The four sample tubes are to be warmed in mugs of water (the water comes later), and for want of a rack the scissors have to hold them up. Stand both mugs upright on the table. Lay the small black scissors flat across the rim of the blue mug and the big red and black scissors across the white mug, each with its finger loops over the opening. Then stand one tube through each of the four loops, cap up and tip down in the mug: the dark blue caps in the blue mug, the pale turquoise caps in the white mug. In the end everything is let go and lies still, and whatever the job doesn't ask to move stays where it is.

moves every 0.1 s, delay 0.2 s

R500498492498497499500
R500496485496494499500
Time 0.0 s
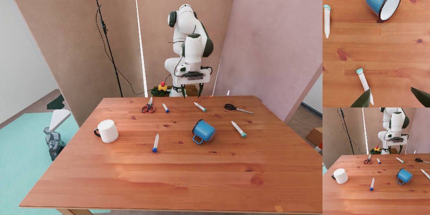C533 R547601428504600494400504498084e542493544

R499495474494492498500
R499494469493490497500
R499494466492489497500
R500494468492489497500
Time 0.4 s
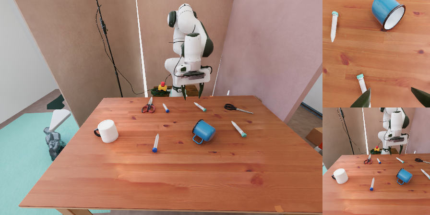C533 R546599420507599488401505488084e541492541

R501496468492489497500
R500496467492488497500
R499497466492488497500
R500497467492489497500
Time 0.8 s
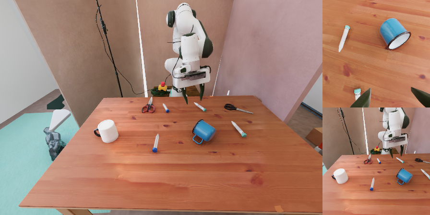C533 R546597407513597478405506471084e538492533

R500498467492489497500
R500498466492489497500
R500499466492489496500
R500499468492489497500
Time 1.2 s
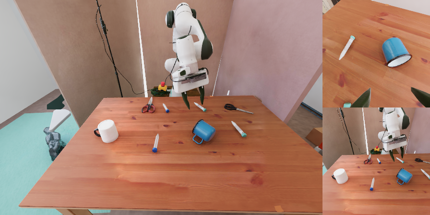C533 R545596393521593470411505454084e537492523

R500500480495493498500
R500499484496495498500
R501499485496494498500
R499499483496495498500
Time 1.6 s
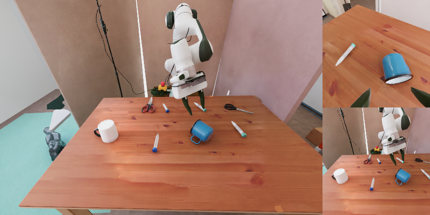C533 R545596382529589465419503442084e536494513

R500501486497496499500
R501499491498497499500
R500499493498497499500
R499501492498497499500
